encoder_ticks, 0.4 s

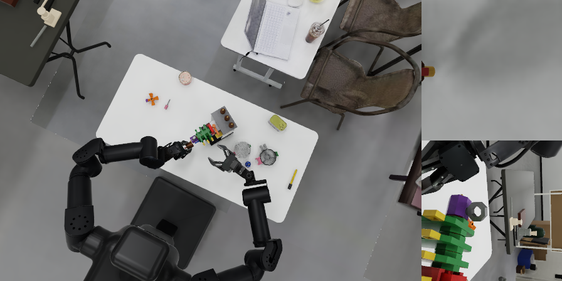R joints -41 -47 62 -87 -47 -2 44, 479 -64 213, 16 95 -29, 99 -17 0, 68. L joints -45 41 -67 -102 -93 -49 -38, 447 82 81, 44 -28 -85, 52 86 -1, 33. Camera 423 -72 1383, 9 4 -100, 45 -89 0
1579,1514,2757,1059,1512,2020,2553,68,1539,2511,1290,887,992,1489,1616,33

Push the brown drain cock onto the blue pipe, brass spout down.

1579,1514,2757,1059,1512,2020,2553,68,1529,2505,1284,897,987,1477,1630,22
